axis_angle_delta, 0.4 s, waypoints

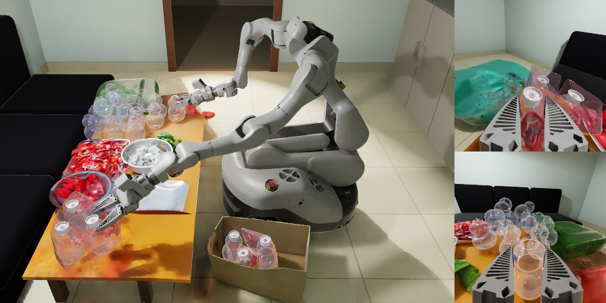R 575 -476 417, 91 -22 -34, -23 -97 1, 80. L 842 497 465, 83 31 -47, 43 -89 17, 63. Camera 482 1571 1470, -8 -82 -56, -99 10 0

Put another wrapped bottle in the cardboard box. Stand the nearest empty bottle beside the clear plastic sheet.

right position: -1.1 6.8 6.5; rotation: 0.05 -0.23 0.97 4.9; gripper: 7.3
left position: -8.3 -1.2 2.8; rotation: -0.11 0.16 -0.98 2.0; gripper: 5.7
